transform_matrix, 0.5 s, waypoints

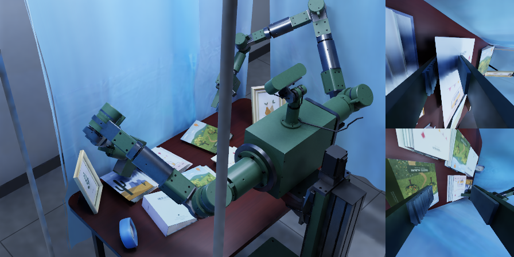R 463 -138 180, -19 75 -64, -16 62 77, 60. L 536 202 39, 11 -70 -71, 11 -70 70, 28. Camera -753 1144 1496, 57 -53 -63, -68 -73 0
right matrix: -0.970 -0.159 -0.185 0.463 -0.244 0.617 0.748 -0.138 -0.005 0.770 -0.638 0.180; gripper: 0.060
left matrix: 0.987 0.115 0.108 0.536 0.158 -0.701 -0.695 0.202 -0.004 0.703 -0.711 0.039; gripper: 0.028

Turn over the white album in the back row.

right matrix: -0.971 -0.154 -0.186 0.463 -0.241 0.617 0.749 -0.138 -0.001 0.772 -0.636 0.180
left matrix: 0.991 0.121 0.054 0.539 0.132 -0.892 -0.433 0.205 -0.004 0.436 -0.900 0.112; gripper: 0.000
